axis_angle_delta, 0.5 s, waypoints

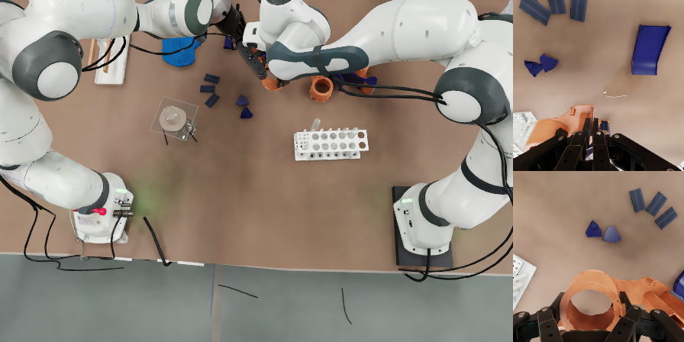R 391 -23 152, -1 0 -100, 81 59 -1, 78. L 485 59 183, 1 -45 -89, 100 0 0, 7. Camera -185 8 1154, 25 1 -97, 3 -100 -1

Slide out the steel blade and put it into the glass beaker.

right position: 0.0 0.0 0.0; gripper: 3.9
left position: 0.1 -0.2 0.4; gripper: 0.0
